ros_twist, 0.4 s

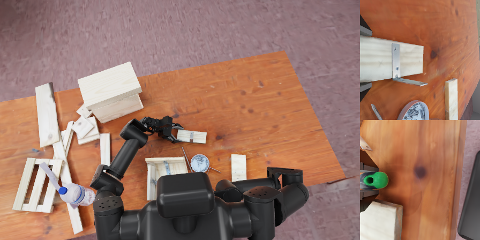R 174 -72 25, 42 10 -90, -22 98 1, 25. L 440 -9 18, -15 -81 -57, -98 19 0, 64. Camera -10 0 1226, 41 -1 -91, -7 -100 -2

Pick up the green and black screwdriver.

right_twist: {linear: {x: 0.000, y: -0.001, z: -0.002}, angular: {x: -0.01, y: -0.01, z: 0.01}}
right_gripper: {position: 0.037}
left_twist: {linear: {x: 0.000, y: 0.000, z: 0.000}, angular: {x: 0.00, y: 0.00, z: 0.00}}
left_gripper: {position: 0.024}
